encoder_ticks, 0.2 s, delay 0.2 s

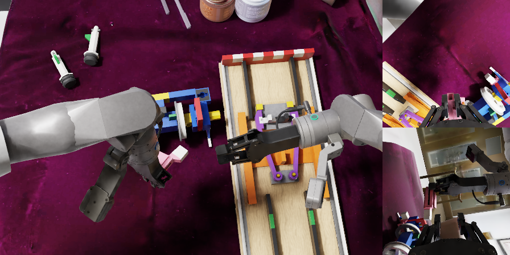R joints 85 39 -126 -71 -48 -59 -61, 369 -31 238, -29 95 -8, 15 13 98, 28. L joints -110 35 117 -106 11 -56 -55, 327 98 187, -12 -6 -99, 55 83 -12, 11. Camera 126 13 1113, 32 2 -95, 6 -100 0
3017,2495,620,1240,1502,1377,1353,28,796,2449,3383,837,2174,1406,1427,11

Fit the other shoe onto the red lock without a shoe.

3017,2495,620,1240,1502,1377,1353,28,768,2463,3344,826,2164,1337,1453,0
